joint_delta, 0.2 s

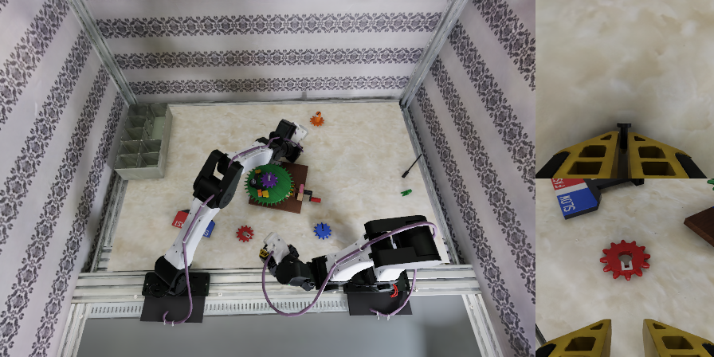R joints 94 93 22 33 40 27, 93 29 50, 61 64 -47, 72 -69 0, 19. L joints -35 144 110 -12 4 3, 499 -94 13, 51 -48 -72, -68 -73 0, 4. Camera -177 22 957, 50 0 -87, -2 -100 -1

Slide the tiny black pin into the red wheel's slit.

R500500500500500500499 L500480521462503500496
